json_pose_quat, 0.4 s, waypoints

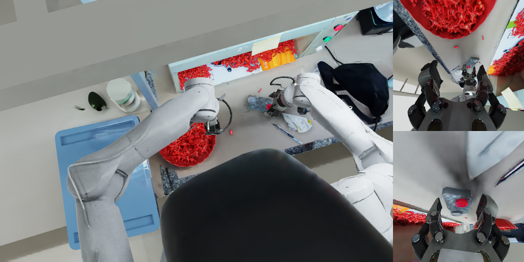R 341 -386 16, 14 18 -97, -80 60 0, 86. L 347 -117 199, -7 -20 -98, 95 -31 0, 86. Camera 192 16 1040, 17 -7 -98, -39 -92 0
{"right": {"position": [0.341, -0.386, 0.016], "rotation": [0.103, -0.447, 0.887, 0.050], "gripper": 0.086}, "left": {"position": [0.347, -0.117, 0.199], "rotation": [0.062, 0.805, 0.583, -0.087], "gripper": 0.086}}

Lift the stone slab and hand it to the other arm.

{"right": {"position": [0.342, -0.387, 0.013], "rotation": [0.103, -0.446, 0.888, 0.048], "gripper": 0.044}, "left": {"position": [0.348, -0.117, 0.199], "gripper": 0.085}}
